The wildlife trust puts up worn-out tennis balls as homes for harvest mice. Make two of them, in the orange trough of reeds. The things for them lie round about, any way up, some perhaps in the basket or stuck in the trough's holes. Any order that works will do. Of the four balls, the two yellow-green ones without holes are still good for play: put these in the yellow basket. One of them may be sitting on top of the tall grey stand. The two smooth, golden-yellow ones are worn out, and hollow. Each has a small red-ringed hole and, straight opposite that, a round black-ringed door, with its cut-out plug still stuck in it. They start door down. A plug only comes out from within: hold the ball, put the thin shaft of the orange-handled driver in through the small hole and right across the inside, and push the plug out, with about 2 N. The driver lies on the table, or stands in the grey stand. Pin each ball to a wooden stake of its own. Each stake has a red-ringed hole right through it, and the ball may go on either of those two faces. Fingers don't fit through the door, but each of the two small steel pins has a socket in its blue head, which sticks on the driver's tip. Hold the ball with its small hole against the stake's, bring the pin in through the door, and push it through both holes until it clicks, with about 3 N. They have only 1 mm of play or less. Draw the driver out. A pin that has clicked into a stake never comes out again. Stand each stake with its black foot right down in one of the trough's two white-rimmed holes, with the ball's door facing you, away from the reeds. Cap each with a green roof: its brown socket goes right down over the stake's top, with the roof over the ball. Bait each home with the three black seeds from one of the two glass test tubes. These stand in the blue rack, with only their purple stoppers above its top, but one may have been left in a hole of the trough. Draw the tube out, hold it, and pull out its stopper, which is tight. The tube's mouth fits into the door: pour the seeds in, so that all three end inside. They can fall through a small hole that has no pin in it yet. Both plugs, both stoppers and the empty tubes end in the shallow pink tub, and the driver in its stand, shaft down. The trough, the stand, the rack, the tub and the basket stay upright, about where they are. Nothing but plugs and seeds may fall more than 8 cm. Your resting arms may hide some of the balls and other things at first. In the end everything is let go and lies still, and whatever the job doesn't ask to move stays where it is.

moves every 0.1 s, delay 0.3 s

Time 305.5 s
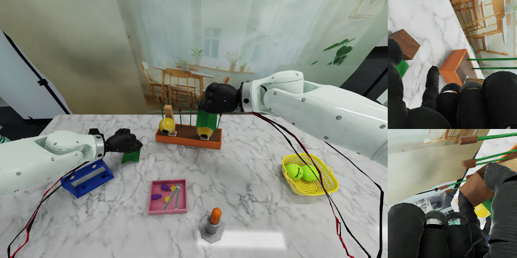C547 R517591362488581557598520492033e593546262 L434634355474563573596509527050e396551251

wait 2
R501500501501500501490
R502500501501500502490
R502504501
R502506501
R501504501
